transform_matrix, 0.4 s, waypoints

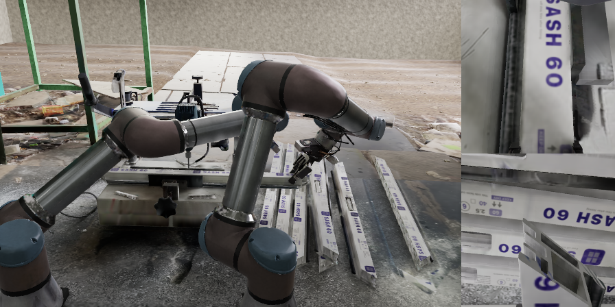R 554 -425 149, 0 59 -81, -100 0 1, 41. L 554 -248 157, 0 33 -94, 100 0 0, 41. Camera -765 -224 772, 93 2 -37, 3 -100 1
right matrix: -0.003 -1.000 -0.004 0.554 -0.811 0.000 0.585 -0.425 -0.585 0.005 -0.811 0.149; gripper: 0.041
left matrix: -0.004 1.000 -0.001 0.554 0.944 0.004 0.329 -0.248 0.329 0.000 -0.944 0.157; gripper: 0.041

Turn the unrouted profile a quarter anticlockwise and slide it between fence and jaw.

right matrix: -0.003 -1.000 -0.001 0.555 -0.811 0.002 0.585 -0.419 -0.585 0.002 -0.811 0.150; gripper: 0.001
left matrix: -0.005 1.000 0.003 0.555 0.937 0.004 0.351 -0.243 0.351 0.005 -0.937 0.158; gripper: 0.001
